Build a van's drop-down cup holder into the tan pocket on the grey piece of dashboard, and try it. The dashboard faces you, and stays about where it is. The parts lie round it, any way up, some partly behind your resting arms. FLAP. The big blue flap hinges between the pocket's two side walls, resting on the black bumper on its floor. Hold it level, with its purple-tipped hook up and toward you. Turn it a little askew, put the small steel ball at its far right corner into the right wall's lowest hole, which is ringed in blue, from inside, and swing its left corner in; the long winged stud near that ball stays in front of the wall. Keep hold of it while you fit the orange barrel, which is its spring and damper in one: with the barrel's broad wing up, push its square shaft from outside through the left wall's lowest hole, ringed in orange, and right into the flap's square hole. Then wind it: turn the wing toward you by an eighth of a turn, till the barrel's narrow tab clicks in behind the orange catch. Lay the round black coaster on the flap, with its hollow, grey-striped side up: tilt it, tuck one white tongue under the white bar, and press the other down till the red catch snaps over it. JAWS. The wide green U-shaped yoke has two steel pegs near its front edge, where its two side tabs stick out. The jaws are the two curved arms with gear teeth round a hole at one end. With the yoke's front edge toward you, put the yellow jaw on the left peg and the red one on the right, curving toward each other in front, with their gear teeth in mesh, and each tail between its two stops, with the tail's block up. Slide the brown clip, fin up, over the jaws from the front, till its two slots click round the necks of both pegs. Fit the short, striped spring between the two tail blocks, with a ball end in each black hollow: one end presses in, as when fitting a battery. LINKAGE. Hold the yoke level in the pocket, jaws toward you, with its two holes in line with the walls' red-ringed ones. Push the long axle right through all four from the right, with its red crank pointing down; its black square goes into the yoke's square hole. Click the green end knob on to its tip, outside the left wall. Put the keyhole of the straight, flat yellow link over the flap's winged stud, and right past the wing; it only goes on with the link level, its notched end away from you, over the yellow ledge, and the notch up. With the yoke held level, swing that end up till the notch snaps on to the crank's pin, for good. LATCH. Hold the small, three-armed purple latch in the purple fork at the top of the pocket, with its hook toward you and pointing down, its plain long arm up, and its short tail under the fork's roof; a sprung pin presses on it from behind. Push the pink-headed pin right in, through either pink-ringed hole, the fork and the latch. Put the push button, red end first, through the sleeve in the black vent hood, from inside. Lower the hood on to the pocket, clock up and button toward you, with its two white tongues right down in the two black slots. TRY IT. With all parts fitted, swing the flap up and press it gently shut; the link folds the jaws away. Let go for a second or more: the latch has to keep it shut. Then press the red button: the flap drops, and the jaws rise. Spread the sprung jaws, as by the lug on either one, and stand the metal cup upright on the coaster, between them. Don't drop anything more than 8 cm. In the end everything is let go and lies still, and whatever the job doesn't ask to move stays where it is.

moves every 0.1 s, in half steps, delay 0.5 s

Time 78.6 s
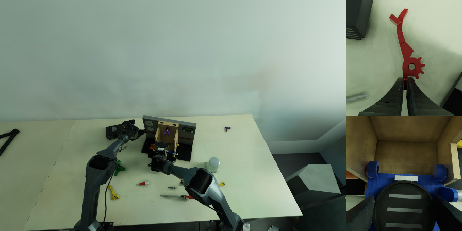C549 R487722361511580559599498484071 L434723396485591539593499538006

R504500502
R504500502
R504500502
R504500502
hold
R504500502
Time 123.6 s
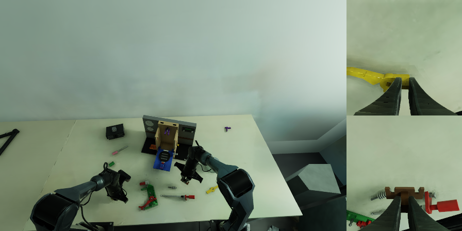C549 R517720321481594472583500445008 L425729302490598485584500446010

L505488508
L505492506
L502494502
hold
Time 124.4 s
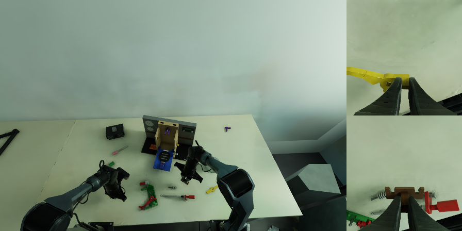C549 R517720321481594472583500445008 L425722303490598486584501445010

L524500503500488500491
L551498509500474500491
L573500509498460498491
L587500509496452498491
L591500509496450498491
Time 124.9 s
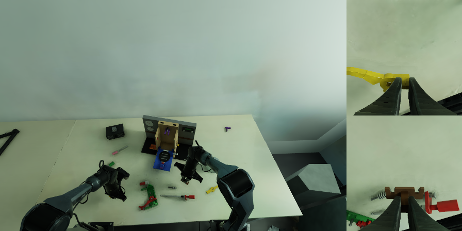C549 R517720321481594472583500445008 L425721303490598486584501445010

L565502503496462500491
L565502503496462500490
L571502503496458500490
L559502502496466500490
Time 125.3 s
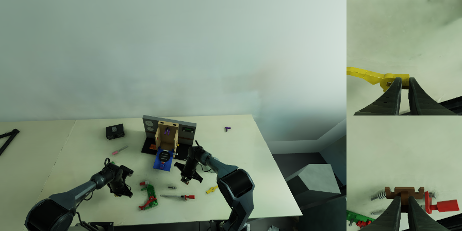C549 R517720321481594472583500445008 L435720305493599486592500460010

L565502503496464500490
L573500505496460500490
L559502504498466500490
L563502504498464500490
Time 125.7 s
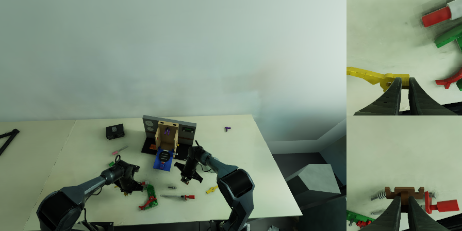C549 R517720321481594472583500445008 L446720307497599484598500481010

L565502503496462500490
L561502504496464500490
L553506503496468500490
L544510499496474502490
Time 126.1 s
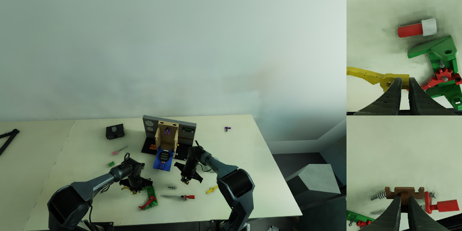C549 R517720321481594472583500445008 L457719309501599484600499500010

L540512500498478502490
L534512498498480502490
L524510500498486500490
L516514498498492500490
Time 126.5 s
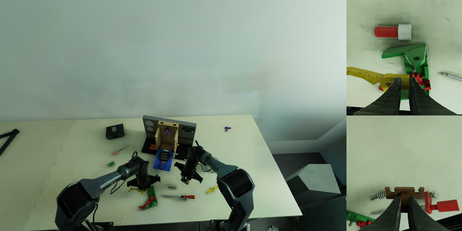C549 R517720321481594472583500445008 L466719311505599485598498518010

L512520499
L510524499
L510526499
L508526499500496500490
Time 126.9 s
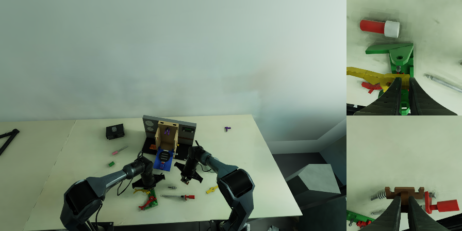C549 R517720321481594472583500445008 L471719311505599484596500528010

L506522497
L503518494
L501514492
L501514492
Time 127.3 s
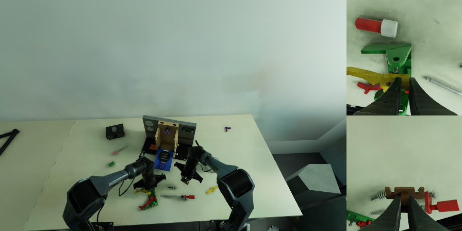C549 R517720321481594472583500445008 L472721311505598483596500529010

L501512494
L501512492
L501510494
L502506496
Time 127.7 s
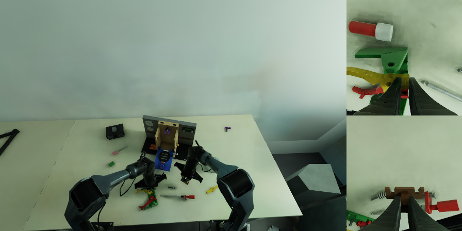C549 R517720321481594472583500445008 L473723312506599484595499530010

hold
hold
hold
L500502500
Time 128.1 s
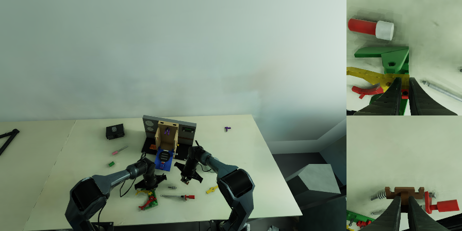C549 R517720321481594472583500445008 L473724311505599484595500530010

hold
L500506502
L500508502502500498490
L502512502
L502514502
L502514502
L500516502
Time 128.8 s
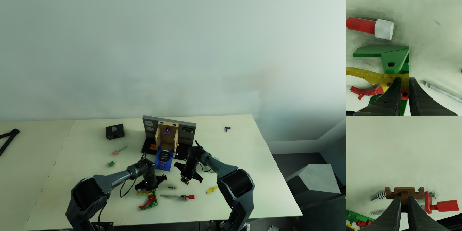C549 R517720321481594472583500445008 L473725311505598483595500531010

L500516500
L500516500
L500514502
L500510502
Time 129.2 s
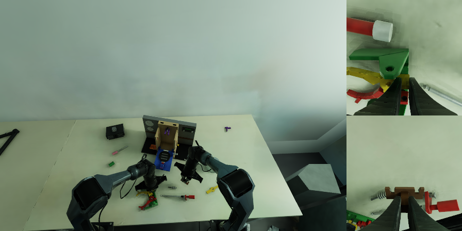C549 R517720321481594472583500445008 L473727311506599484595499532010

L500504500
hold
hold
hold
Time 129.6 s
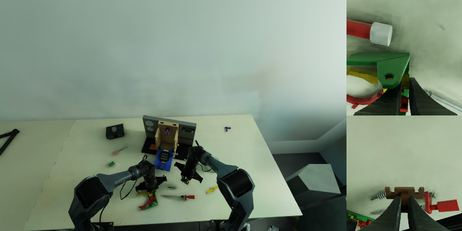C549 R517720321481594472583500445008 L473729311506599484595500532010

hold
L500502500502504500514
L500502500502502500508
hold
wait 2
